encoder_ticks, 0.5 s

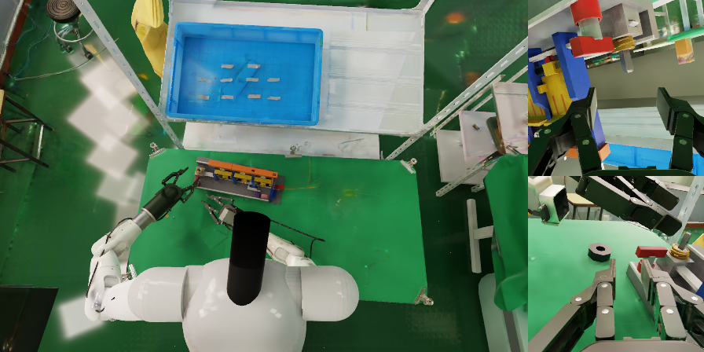R joints 26 -84 -36 60 -34 -36 -75, 341 186 77, 56 82 -14, 82 -52 23, 25. L joints -21 44 -2 -59 40 59 -141, 437 241 114, 76 -58 -29, 64 74 21, 59. Camera 40 -42 1347, 30 -1 -95, -1 -100 1
2344,1092,1639,2733,1663,1638,1195,25,1812,2552,2023,1380,2502,2717,441,59

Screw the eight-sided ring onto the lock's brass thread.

2344,1092,1639,2733,1663,1638,1195,25,1580,2403,2172,1430,2663,2849,458,60
